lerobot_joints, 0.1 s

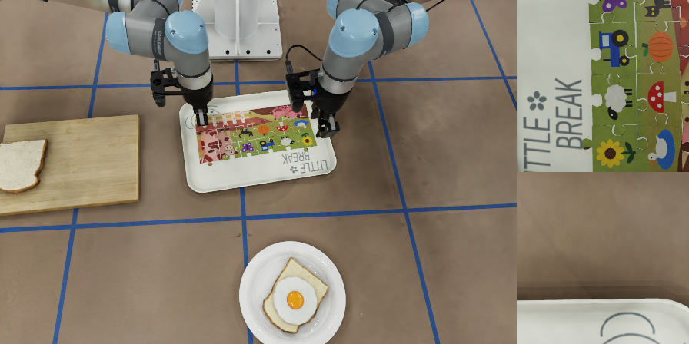R joints 20 -58 98 -88 103 160, 332 -104 17, 0 0 -100, -99 -10 0, 0. L joints -31 -117 -103 -91 -111 16, 395 185 73, 0 0 -100, -99 -10 0, 52. Camera 852 -40 828, -41 8 -91, 8 100 5
{"right_j1.pos": 20.4, "right_j2.pos": -57.7, "right_j3.pos": 98.0, "right_j4.pos": -87.7, "right_j5.pos": 102.6, "right_j6.pos": 159.9, "right_grip.pos": 0, "left_j1.pos": -31.4, "left_j2.pos": -117.4, "left_j3.pos": -103.3, "left_j4.pos": -90.8, "left_j5.pos": -111.2, "left_j6.pos": 15.6, "left_grip.pos": 60}

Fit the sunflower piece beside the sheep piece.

{"right_j1.pos": 21.1, "right_j2.pos": -58.4, "right_j3.pos": 102.2, "right_j4.pos": -91.4, "right_j5.pos": 103.1, "right_j6.pos": 158.9, "right_grip.pos": 46, "left_j1.pos": -32.5, "left_j2.pos": -116.9, "left_j3.pos": -106.9, "left_j4.pos": -87.5, "left_j5.pos": -112.0, "left_j6.pos": 16.5, "left_grip.pos": 100}
